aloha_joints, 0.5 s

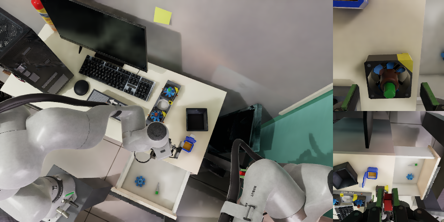R joints -13 -15 -3 -129 13 106 61, 434 -376 325, -5 26 -97, -98 -18 0, 12. L joints -4 23 -33 -131 24 149 31, 412 -25 54, 0 0 -100, -100 -9 0, 85. Camera 294 -122 1147, 26 13 -96, 47 -88 1
[-0.064, 0.408, -0.574, -2.283, 0.427, 2.594, 0.544, 1.00, -0.235, -0.263, -0.054, -2.248, 0.231, 1.857, 1.065, 0.14]

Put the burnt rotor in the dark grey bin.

[-0.064, 0.408, -0.574, -2.283, 0.426, 2.594, 0.544, 0.50, -0.234, -0.265, -0.054, -2.248, 0.231, 1.856, 1.065, 0.00]
